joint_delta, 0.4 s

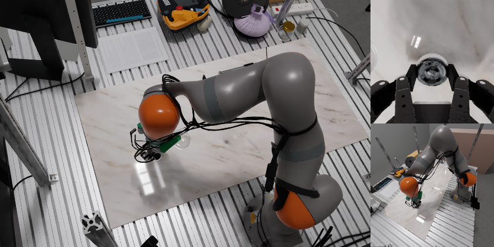R joints 10 47 48 -96 -43 56 -129, 391 361 38, 1 0 -100, -41 91 -1, 52. Camera -64 549 1348, 38 -24 -90, -33 -94 11

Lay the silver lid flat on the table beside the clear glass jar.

R504509493499494492504460
